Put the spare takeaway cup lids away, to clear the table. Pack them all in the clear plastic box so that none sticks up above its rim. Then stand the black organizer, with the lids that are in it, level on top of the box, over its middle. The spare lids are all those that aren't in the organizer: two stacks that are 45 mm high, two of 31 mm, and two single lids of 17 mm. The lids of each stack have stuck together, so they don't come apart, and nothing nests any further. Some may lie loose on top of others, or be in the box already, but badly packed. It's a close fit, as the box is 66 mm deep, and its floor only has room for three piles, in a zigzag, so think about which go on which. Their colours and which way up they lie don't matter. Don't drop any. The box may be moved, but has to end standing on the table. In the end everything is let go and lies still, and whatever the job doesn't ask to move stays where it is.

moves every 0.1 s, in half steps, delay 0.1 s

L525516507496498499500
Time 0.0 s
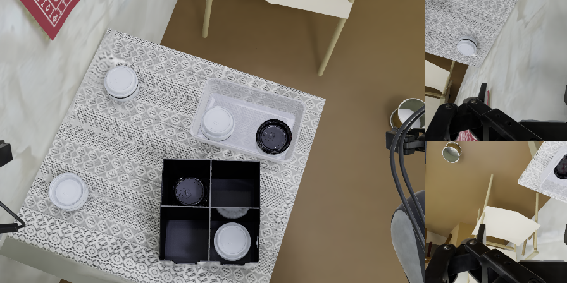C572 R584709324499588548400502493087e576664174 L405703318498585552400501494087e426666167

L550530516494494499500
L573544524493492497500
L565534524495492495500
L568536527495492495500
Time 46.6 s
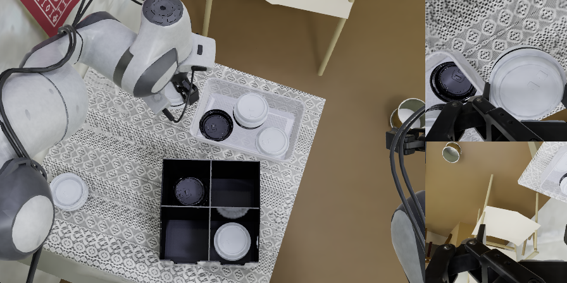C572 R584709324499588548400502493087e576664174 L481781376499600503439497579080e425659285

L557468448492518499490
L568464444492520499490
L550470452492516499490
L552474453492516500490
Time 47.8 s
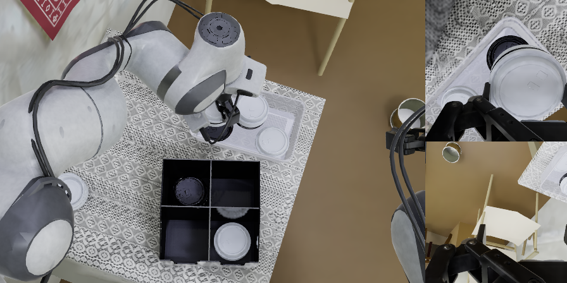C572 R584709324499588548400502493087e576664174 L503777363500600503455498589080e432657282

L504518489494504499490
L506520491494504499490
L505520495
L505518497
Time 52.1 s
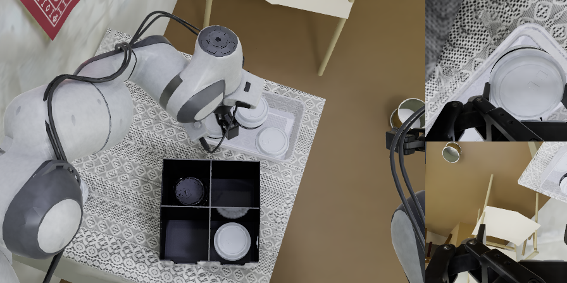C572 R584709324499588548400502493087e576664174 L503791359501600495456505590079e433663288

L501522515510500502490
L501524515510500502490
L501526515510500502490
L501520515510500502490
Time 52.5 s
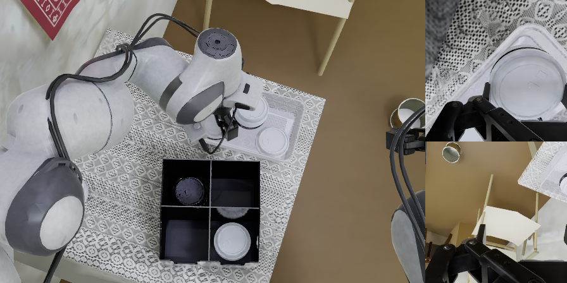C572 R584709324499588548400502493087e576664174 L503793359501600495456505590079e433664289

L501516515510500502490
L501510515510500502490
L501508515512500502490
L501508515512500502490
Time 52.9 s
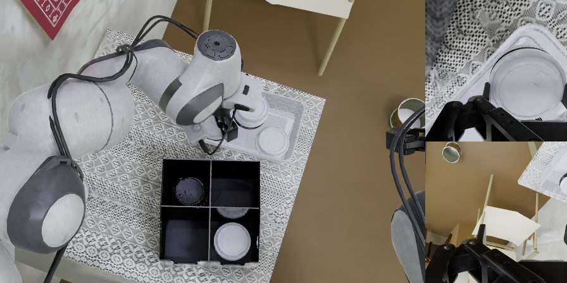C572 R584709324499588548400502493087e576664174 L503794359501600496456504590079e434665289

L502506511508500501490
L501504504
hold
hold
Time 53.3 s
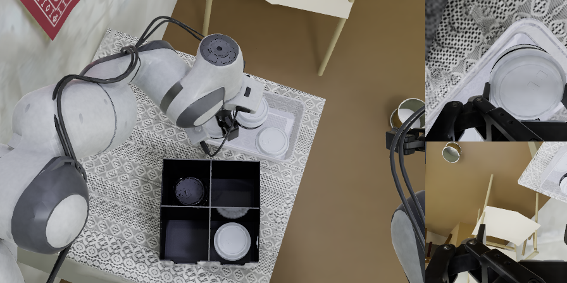C572 R584709324499588548400502493087e576664174 L504795361500600499457501590079e434665289

hold
hold
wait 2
L500500498500500500514
L500500498500500500508
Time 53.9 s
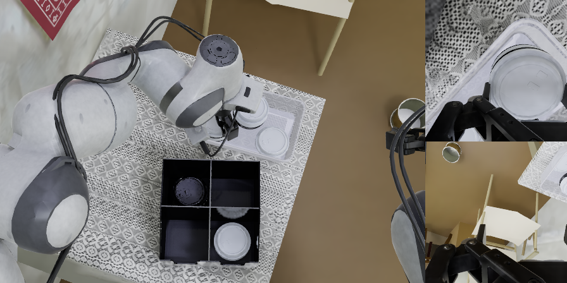C572 R584709324499588548400502493087e576664174 L503795361500600500457500590079e434665289

L500500500500500500508
L500498500
hold
hold
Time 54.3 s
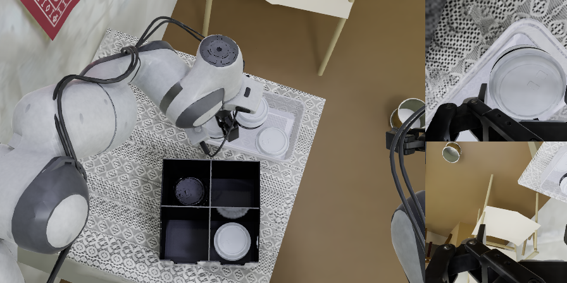C572 R584709324499588548400502493087e576664174 L503795361500600500457500590087e434665289

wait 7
L498468500
L496438499
L474414497500496502500
L447402490498492502500
L416426480495490503500
L397454472493488503500
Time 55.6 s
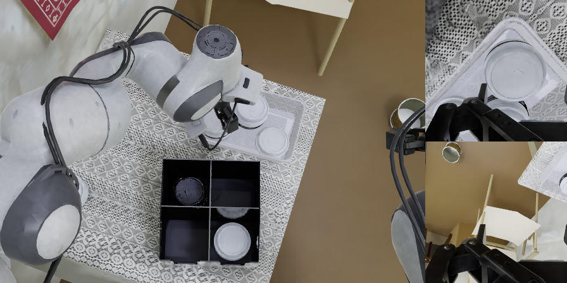C572 R584709324499588548400502493087e576664174 L501785363501600503454498589087e433660285

L388478467492488500500
L420492469492492499500
L426496470494492497500
L428498472494492497500
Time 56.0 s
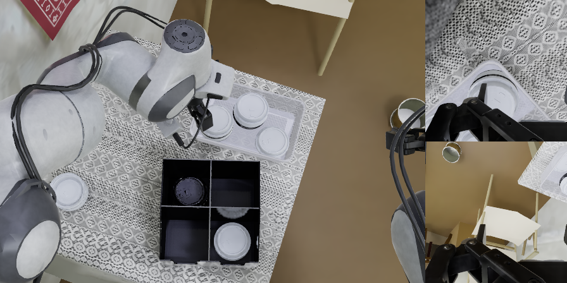C572 R584709324499588548400502493087e576664174 L486782362499600502448498585087e428654279

L418498472496490497500
L435496478497494495500
L431494477499492496500
L426494472499492496500
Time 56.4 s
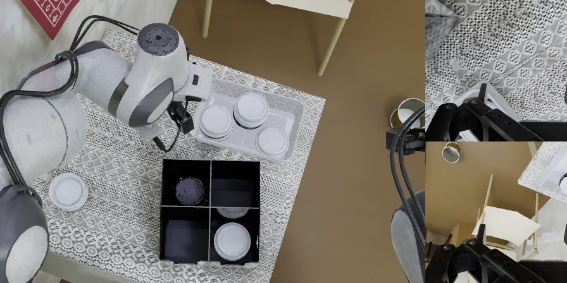C572 R584709324499588548400502493087e576664174 L475783360499600501443499582087e425652275

L415496468498490498500
L434494471498492498500
L433494467498492498500
L432494461499490496500
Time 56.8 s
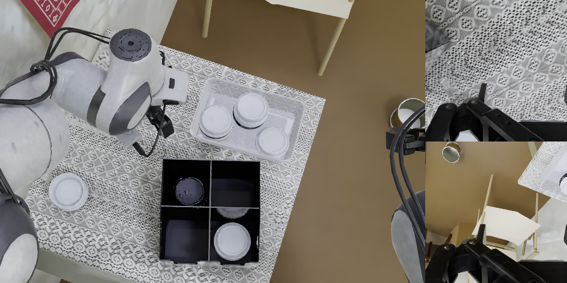C572 R584709324499588548400502493087e576664174 L464783358498600500439499579087e423649271

L421496454499490496500
L438494462501492496500
L435494455500492498500
L436494449500490498500
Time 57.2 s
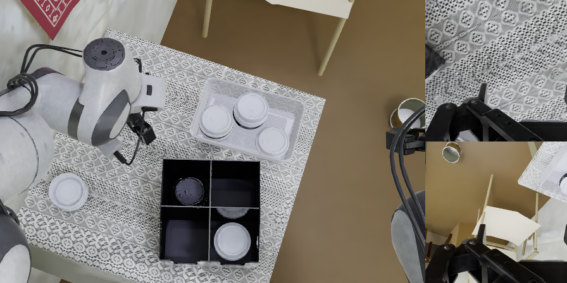C572 R584709324499588548400502493087e576664174 L454784353499600500434499575087e422646266

L430494442500490498500
L444494453500492498500
L443494448500492498500
L442494442501492496500
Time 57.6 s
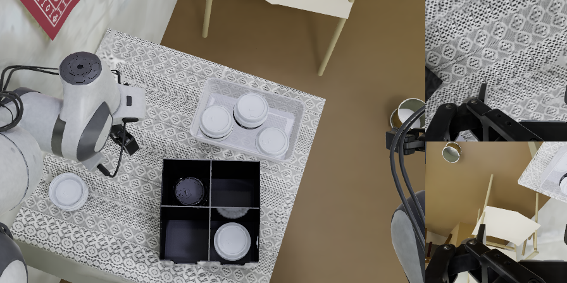C572 R584709324499588548400502493087e576664174 L444784347499600499430500571087e422644261

L435494433501490496500
L449494446502494498500
L445492445502492498500
L449492446502492498500
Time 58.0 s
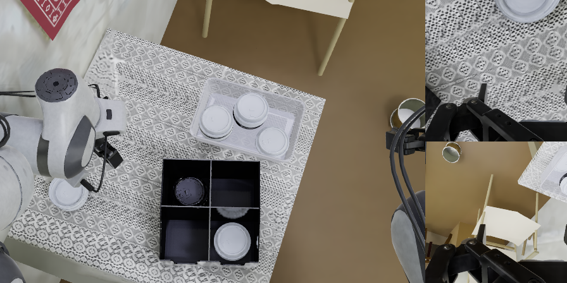C572 R584709324499588548400502493087e576664174 L435785340499600499426500567087e423641254

L447492445502492498500
L450494450502494498500
L466492463
L477500471500498498500
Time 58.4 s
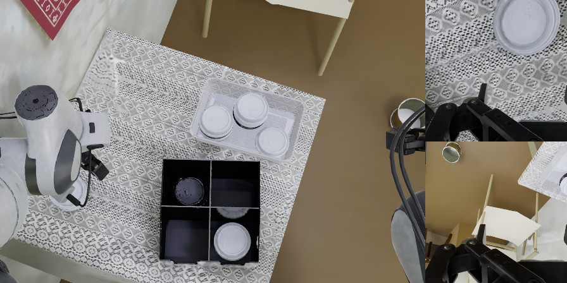C572 R584709324499588548400502493087e576664174 L428785333499600499422500563087e425640249

L484508479
L487512483
L488514486500500498500
L490514488
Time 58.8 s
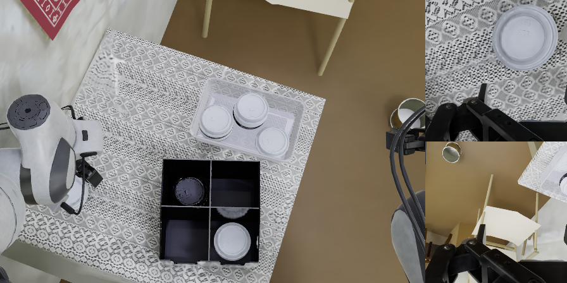C572 R584709324499588548400502493087e576664174 L425786329499600500421499562087e425639247

L492514490
L492516490500500498500
L489518492
L493514495
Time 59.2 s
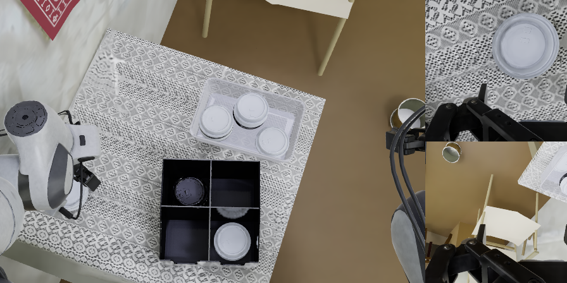C572 R584709324499588548400502493087e576664174 L423788328499600500421499561087e425639247

L496512497
L500510500
L500508502
L500508502
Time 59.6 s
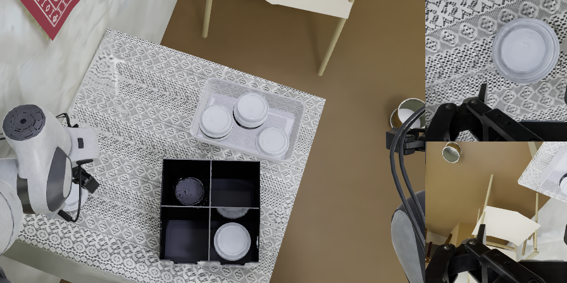C572 R584709324499588548400502493087e576664174 L422789327499600500420499560087e425639247

L500508502
L500506502
L500504502
L501502504
L501500504
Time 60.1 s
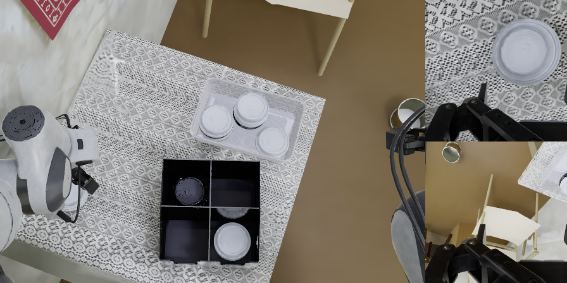C572 R584709324499588548400502493087e576664174 L422790327499600500421500561087e424639248

L501498504
L501498504
hold
hold
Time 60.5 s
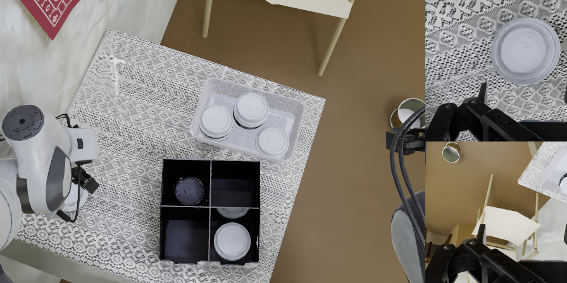C572 R584709324499588548400502493087e576664174 L422790327500600500421500561087e424640249

hold
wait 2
L500518500
L500538500
L500556500
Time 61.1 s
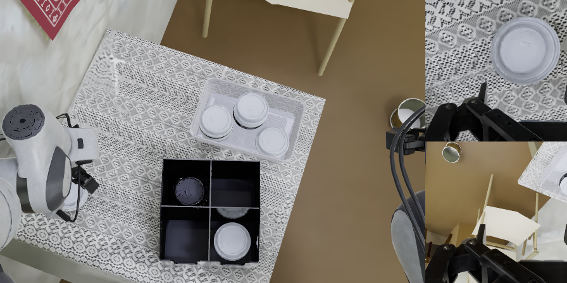C572 R584709324499588548400502493087e576664174 L422790327499600500422499562087e423640250

L500564500
L502554500501496496500
L497538493501494496500
L492522488
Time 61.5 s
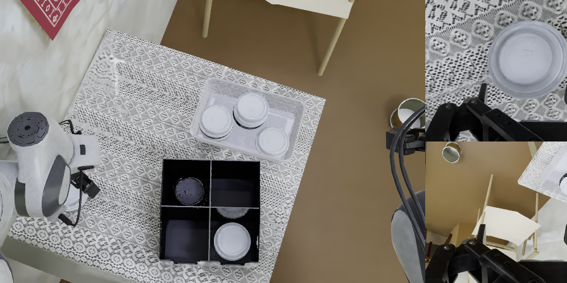C572 R584709324499588548400502493087e576664174 L422798326500600499422500563087e418642257

L487510485
L488502488
L489500484
L489498482
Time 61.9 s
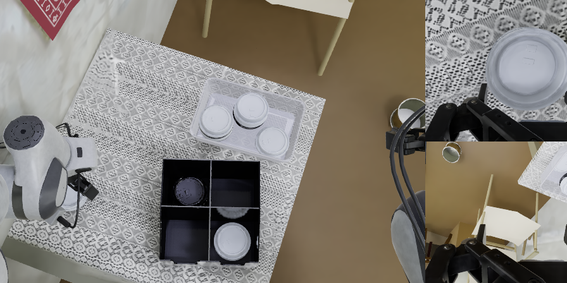C572 R584709324499588548400502493087e576664174 L420800325501600499421501561087e416643259

L488498477
L486496477
L484494475
L486492479
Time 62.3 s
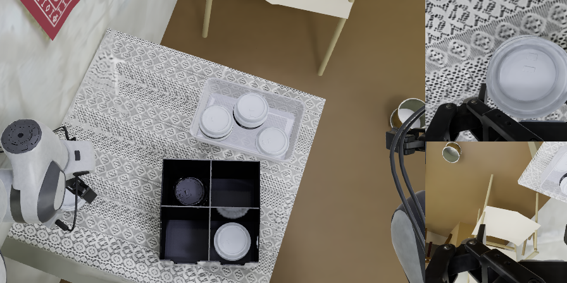C572 R584709324499588548400502493087e576664174 L419801324501600499421502561087e416643259

L489490484
L494488487
L496488489
L496488489
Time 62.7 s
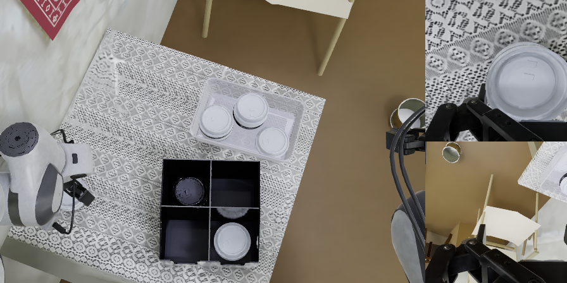C572 R584709324499588548400502493087e576664174 L418802322501600499421502561087e416643258

L496488491
L497490493
L501494496
L502498498
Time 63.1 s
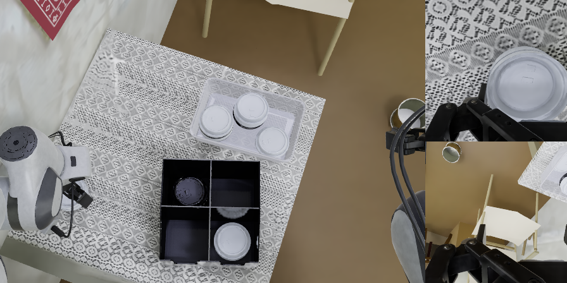C572 R584709324499588548400502493087e576664174 L417800321500600500421500561087e417642256

L506500501
L506502503
L506502503
L504502503
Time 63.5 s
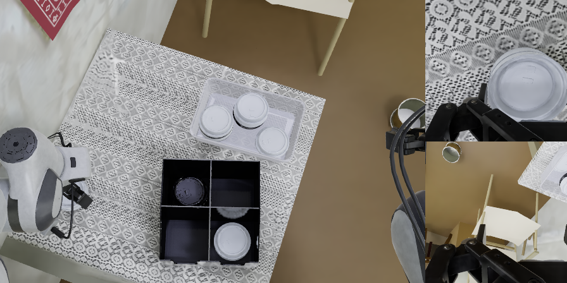C572 R584709324499588548400502493087e576664174 L417800321500600500421500561087e418642256

L504502503
L502502502
L502502502
L502502502
L502502502
L502502502
L502502502
L502502502
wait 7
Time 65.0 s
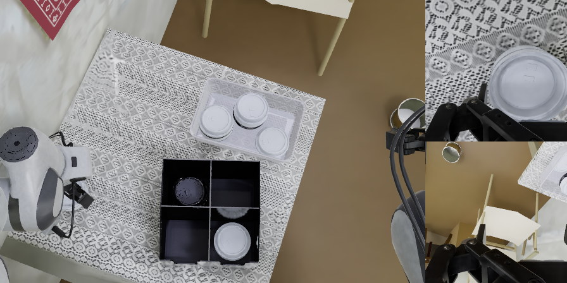C572 R584709324499588548400502493087e576664174 L418800321500600500421500561087e418642256

hold
hold
L498500500500500500474
L498500500500500500474
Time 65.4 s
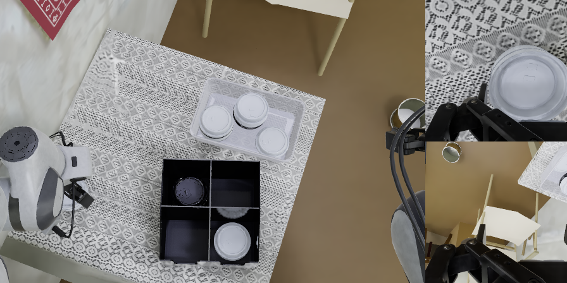C572 R584709324499588548400502493087e576664174 L418800321500600500421500561085e417642256

L498500500500500500478
L499502496498500500482
L499502496498500500483
L499502496498500500483
L499502496
L499502496
L499502496
L499502496
L499502496
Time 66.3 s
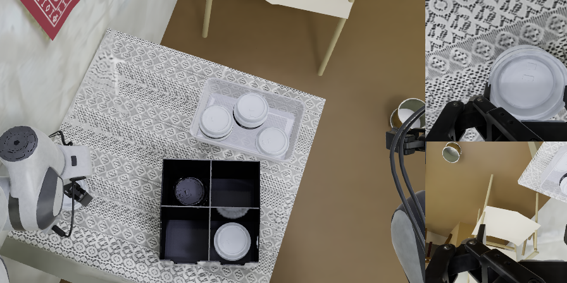C572 R584709324499588548400502493087e576664174 L418800322500600500421500561078e418642256

L499502496
L499472496
L499442496
L504414503
L504390511505502507490
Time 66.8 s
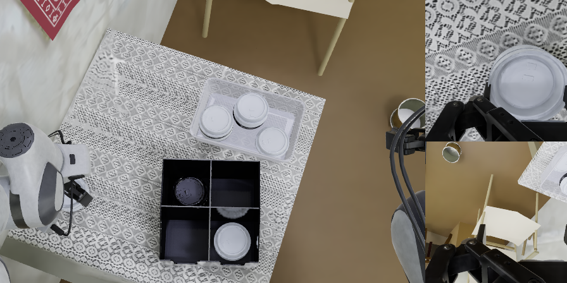C572 R584709324499588548400502493087e576664174 L419798321503600498420504560078e419641254

L521392528506494509490
L541404540506486509490
L551424542505480507490
L562448548505476505490
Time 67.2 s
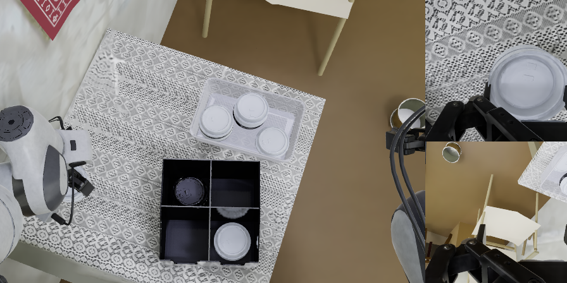C572 R584709324499588548400502493087e576664174 L423786325502600498419503559078e427639244

L567466555503472505490
L572476560503470505490
L550486548503478505490
L551490552501480504490
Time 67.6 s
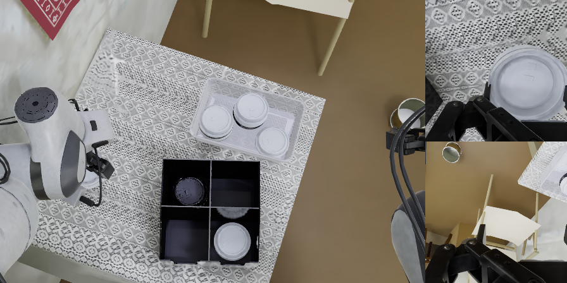C572 R584709324499588548400502493087e576664174 L433781331502600499413502549078e429639244

L552494557501478504490
L565492565501474504490
L551492554502480502490
L555492555502478502490
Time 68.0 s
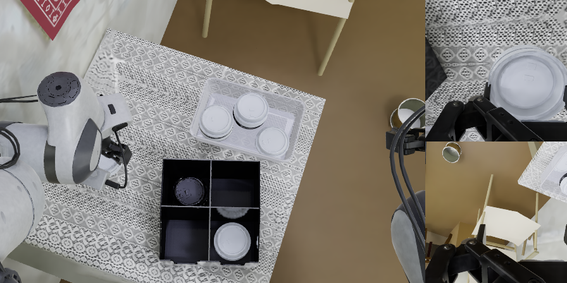C572 R584709324499588548400502493087e576664174 L442780337501600499408502540078e427640249

L559492556503476505490
L569492564503474505490
L555492551503480505490
L560494550503480505490
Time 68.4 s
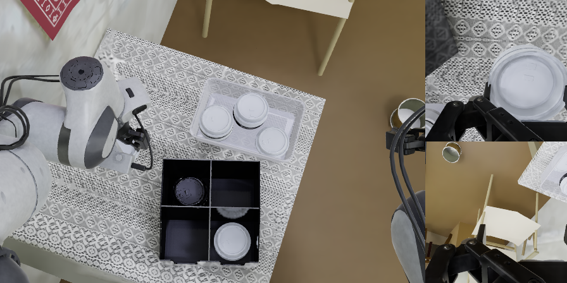C572 R584709324499588548400502493087e576664174 L451780344502600499405502530078e425642256

L564494551503476505490
L575492555503472505490
L583490554503470505490
L588492553503470505490
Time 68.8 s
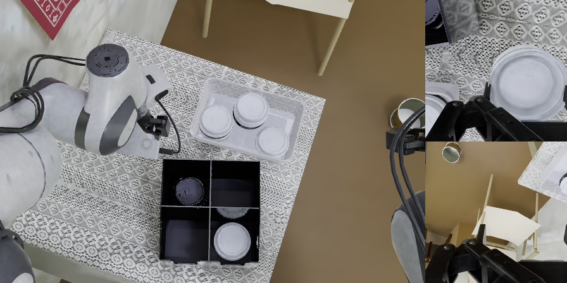C572 R584709324499588548400502493087e576664174 L462779349502600498402502519078e424644262

L588492551503470505490
L557494541505478505490
L558494539505478505490
L562494536505474507490
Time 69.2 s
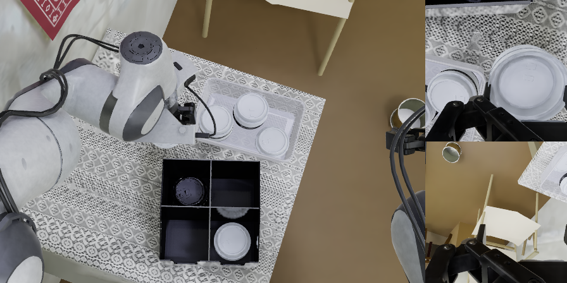C572 R584709324499588548400502493087e576664174 L475779352503600497400503507078e426647268

L576492537505472507490
L590492531507470507490
L594492528507470505490
L593492526507470505490
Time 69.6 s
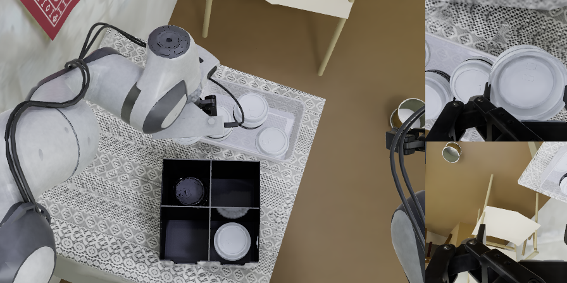C572 R584709324499588548400502493087e576664174 L487778354503600497400502494078e429650272

L591492523507470505490
L590492521507470507490
L590492517507470507490
L561492520507478505490
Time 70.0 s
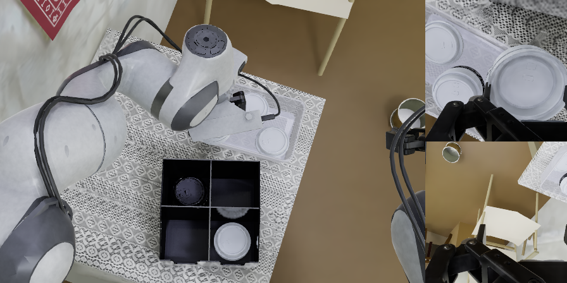C572 R584709324499588548400502493087e576664174 L502778353502600496402502481078e434653276

L563492520509478506490
L565492521509476506490
L578492519509472506490
L591492515509472506490
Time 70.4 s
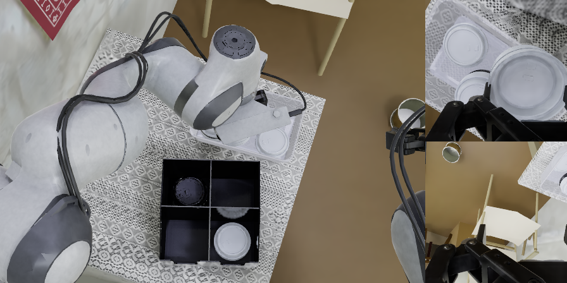C572 R584709324499588548400502493087e576664174 L513777352502600496405501470078e439655278

L589492515509474506490
L578492517509476506490
L563492522509478506490
L542494526509484506490
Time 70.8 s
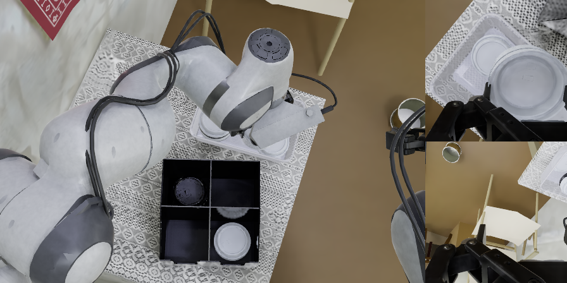C572 R584709324499588548400502493087e576664174 L526777349502600495408500460078e445659280

L529502528511486506490
L523508529511488506490
L519512528511490504490
L518510526511492504490
